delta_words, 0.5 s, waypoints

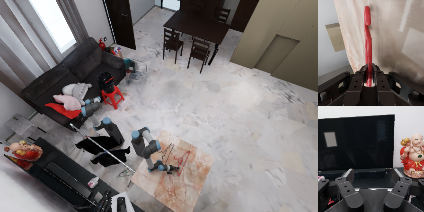R -1186 2132 1088, -48 6 -88, -88 5 48, 72. L 273 2361 429, 89 44 7, -45 87 21, 6. Camera 3115, 0 85 52, 100 0 0

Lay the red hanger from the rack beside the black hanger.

R tipaway 0 open 1 L up 15 tipaway 0 close 6
